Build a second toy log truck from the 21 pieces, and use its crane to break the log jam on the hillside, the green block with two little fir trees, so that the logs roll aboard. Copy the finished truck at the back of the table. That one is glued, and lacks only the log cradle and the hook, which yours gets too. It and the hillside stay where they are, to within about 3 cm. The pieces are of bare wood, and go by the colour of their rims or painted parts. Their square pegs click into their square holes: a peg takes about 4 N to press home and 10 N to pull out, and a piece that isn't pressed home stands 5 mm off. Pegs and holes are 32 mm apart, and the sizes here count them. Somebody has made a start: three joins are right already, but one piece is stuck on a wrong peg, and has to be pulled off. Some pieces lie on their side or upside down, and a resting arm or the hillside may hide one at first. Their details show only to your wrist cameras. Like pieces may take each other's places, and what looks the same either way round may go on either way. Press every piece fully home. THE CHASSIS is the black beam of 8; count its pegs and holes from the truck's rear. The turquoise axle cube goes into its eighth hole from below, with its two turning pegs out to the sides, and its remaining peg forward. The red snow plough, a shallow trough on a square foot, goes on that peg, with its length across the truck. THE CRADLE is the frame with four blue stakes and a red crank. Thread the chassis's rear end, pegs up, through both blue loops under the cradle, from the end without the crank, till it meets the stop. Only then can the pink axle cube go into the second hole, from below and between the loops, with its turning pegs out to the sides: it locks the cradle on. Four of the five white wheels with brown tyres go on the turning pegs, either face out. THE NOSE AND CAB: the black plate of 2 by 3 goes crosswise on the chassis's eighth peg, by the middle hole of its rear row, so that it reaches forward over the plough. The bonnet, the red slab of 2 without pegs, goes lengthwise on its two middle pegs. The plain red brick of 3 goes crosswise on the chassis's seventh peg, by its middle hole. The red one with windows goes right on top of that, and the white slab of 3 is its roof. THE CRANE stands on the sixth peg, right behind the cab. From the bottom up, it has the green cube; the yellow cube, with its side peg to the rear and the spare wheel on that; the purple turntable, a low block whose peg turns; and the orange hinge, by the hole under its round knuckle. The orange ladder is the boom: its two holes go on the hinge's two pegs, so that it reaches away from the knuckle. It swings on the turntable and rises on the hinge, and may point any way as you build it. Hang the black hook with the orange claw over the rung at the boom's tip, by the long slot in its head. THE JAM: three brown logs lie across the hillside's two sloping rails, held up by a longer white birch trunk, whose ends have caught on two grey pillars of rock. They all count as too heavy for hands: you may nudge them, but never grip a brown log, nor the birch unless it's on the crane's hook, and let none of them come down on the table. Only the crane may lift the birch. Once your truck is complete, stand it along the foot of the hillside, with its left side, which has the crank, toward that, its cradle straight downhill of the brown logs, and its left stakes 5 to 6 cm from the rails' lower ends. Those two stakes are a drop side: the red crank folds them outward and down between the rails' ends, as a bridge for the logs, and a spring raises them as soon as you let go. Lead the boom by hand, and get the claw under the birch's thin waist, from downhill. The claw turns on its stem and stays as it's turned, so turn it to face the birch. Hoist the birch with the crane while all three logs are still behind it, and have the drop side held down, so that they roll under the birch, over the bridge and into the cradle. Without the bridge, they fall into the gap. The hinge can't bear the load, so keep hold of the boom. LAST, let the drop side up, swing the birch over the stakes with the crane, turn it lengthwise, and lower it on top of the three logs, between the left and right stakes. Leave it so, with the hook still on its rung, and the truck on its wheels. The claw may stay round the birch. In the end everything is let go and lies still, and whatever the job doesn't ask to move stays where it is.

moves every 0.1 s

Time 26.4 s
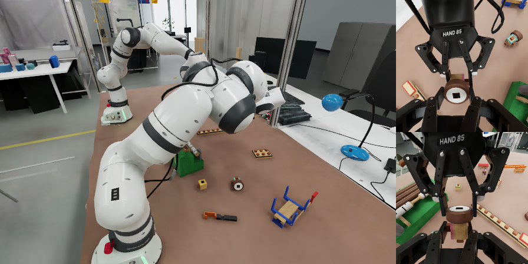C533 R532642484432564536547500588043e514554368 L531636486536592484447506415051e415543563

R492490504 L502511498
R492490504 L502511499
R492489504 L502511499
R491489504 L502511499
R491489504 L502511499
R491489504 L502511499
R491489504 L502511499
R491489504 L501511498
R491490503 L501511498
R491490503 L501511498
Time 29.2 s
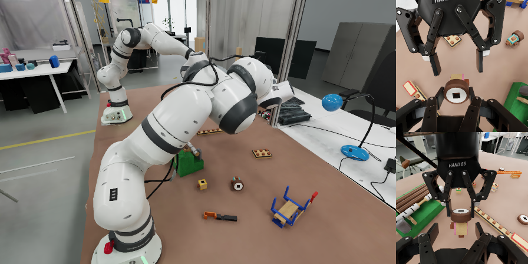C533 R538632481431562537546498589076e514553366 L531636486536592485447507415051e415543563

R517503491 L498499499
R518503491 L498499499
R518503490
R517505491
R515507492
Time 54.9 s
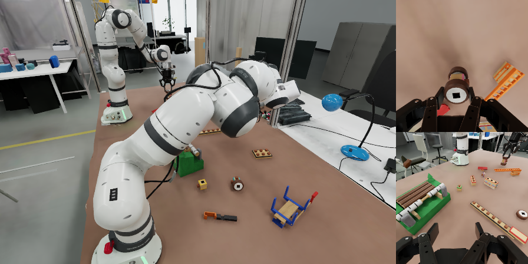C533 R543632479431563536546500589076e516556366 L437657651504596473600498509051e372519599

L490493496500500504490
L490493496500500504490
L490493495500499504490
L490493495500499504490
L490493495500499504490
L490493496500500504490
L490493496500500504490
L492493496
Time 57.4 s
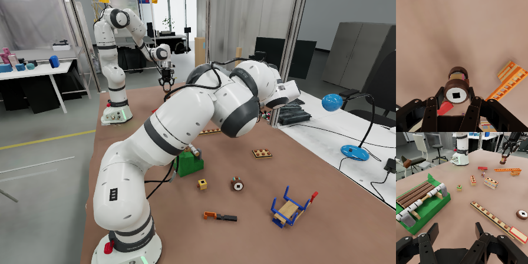C533 R543632479431563536546500589076e516556366 L435655650501596473600502509051e370518597

hold
hold
hold
hold
R496490501500502499478 L502498493498503497490
R491479502499504499478 L504494484497505495490
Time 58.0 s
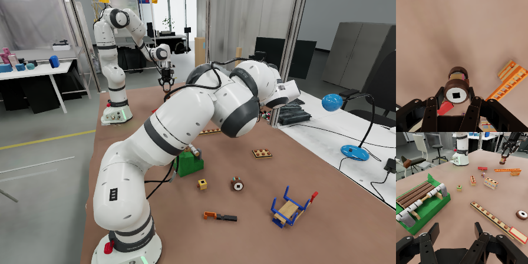C533 R543632479431563536546500589073e516556366 L434655650501596473600502509051e370518597

R484467503499507498480 L507491473495509493490
R477459502497510497490 L510488463493511490490
R473455499496511496500 L513487458491513488490
R477466495495509496500 L512490466493510490490
R473470494495511495500 L512491466493510490490
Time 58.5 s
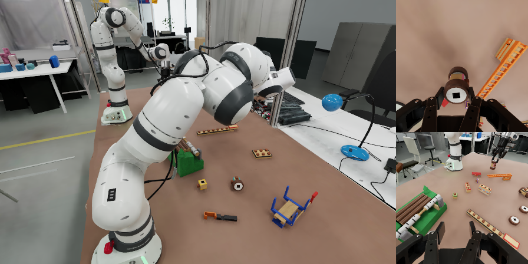C533 R536618483435564542553499585053e508544363 L436652639504594467600494496051e365517594

R470473495495514495500 L513491465493510490490
R465472497495516495500 L514490460492512488490
R471479493495513495500 L512492468493510490490
R468480492494514494500 L512492466493510490490
R466480494494517494500 L513491464492511489490
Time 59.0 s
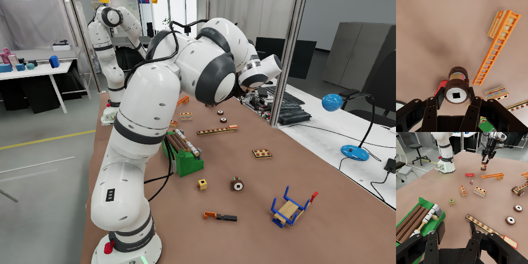C533 R525608486444567548564499576053e494532359 L438650628508591459598484485051e362516591

R462478496494519493500 L514491459491512488490
R458479496494521492500 L515490456491513487490
R456481496493522492500 L516490454491514487490
R459484495493521492500 L515490457491513487490
R458488495494521491500 L515489456491513487490
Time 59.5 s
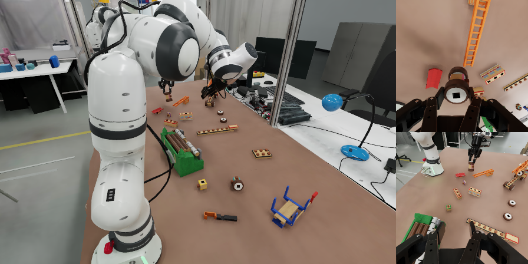C533 R510602489459573555579499561053e474521356 L441647614511585449591471472051e360516589

R458490497494522491500 L515489455490514486490
R462492497495521492500 L515490458491513487490
R460496498495521492500 L515491457491513487490
R459498499496522492500 L516491455491513487490
R463499500497520493500 L515491458491512487490
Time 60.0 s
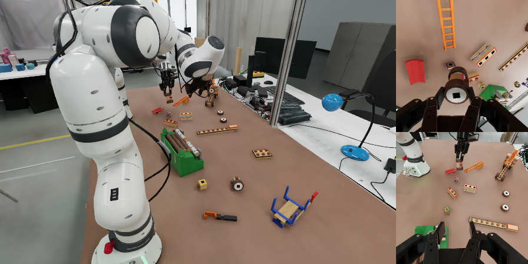C533 R494602491478579557591495542053e454517353 L444644599512578439581457461051e359516588

R462503501497520493500 L515491458491512487490
R462506501497520493500 L515491458491513487490
R464508502497520493500 L515491459491512487490
R464512502497519493500 L515492459491512487490
R465515503497519493500 L516493459491512488490
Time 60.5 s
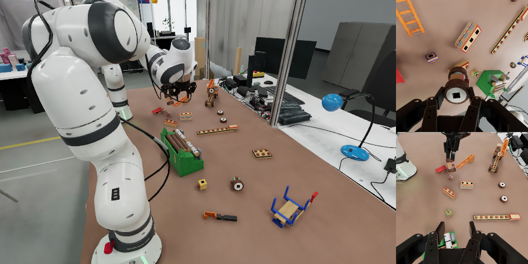C533 R478607494495583556597491521053e443518352 L446641585511571430568444453051e360516587

R467518503497519492500 L516494459491512488490
R480512502498515494500 L514497470493509491490
R483516502498514494500 L514498470492509491490
R485519504498514494500 L515498468491510490490
R481525507498515493500 L517497463490511489490
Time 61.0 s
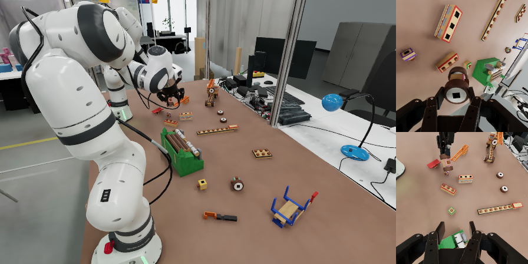C533 R466616494507585552599488506053e435520355 L448639573508564424555434450051e362516587

R486518506499512494500 L517499471492508491490
R491518506500511493500 L519498467492510490490
R495517507501509494500 L521497462490512489490
R497514508501508495500 L521496463491511489490
R498511508502506496500 L523497459490512489490
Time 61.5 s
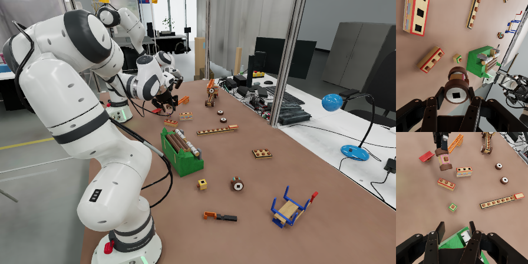C533 R461626494516586548599484497053e426524360 L450638561503558418541425448051e366516587

R498507509502505496500 L523498456489513488490
R498502509503504497500 L522498461490512489490
R498497509503504498500 L523499458489513489490
R498494509503503498500 L524499456489514488490
R498492509503503499500 L523499460489512489490
